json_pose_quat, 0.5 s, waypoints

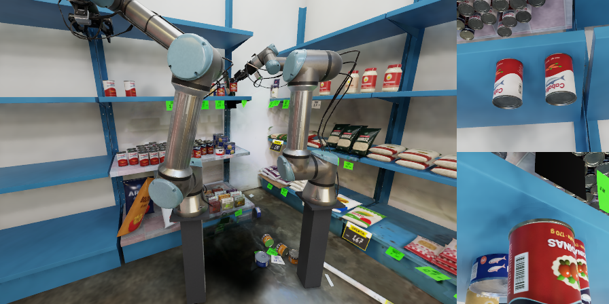R 582 19 920, 47 71 -53, -83 55 0, 53. L 199 656 1051, 84 14 -53, -17 99 0, 66. Camera -771 231 794, 96 -12 -26, -13 -99 -1
{"right": {"position": [0.582, 0.019, 0.920], "rotation": [0.427, -0.413, 0.770, 0.232], "gripper": 0.053}, "left": {"position": [0.199, 0.656, 1.051], "rotation": [0.484, -0.074, 0.871, 0.040], "gripper": 0.066}}

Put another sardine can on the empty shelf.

{"right": {"position": [0.617, 0.026, 0.909], "rotation": [0.426, -0.417, 0.768, 0.234], "gripper": 0.022}}
